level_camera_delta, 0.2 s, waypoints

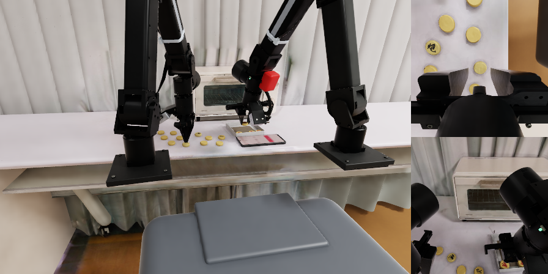R 147 304 842, -8 93 36, 96 -2 26, 24. L -62 319 732, 3 100 1, 0 1 -100, 39. Camera 352, 0 40 92, 100 0 0

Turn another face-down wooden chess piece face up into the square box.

R499506504501501502489 L500500500500500500501
